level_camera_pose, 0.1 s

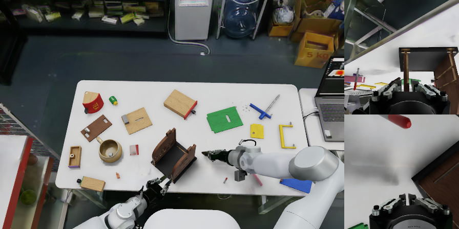R 124 1300 471, -59 71 38, -80 -48 -35, 7. L -32 1245 338, 58 50 65, -74 -1 67, 20. Camera 1338, -2 89 46, 100 2 0
R531825368441571538420452465007 L492811335558550565426499567020

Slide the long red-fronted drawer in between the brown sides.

R530825377442571540419459457032 L492811334558550565426499567020
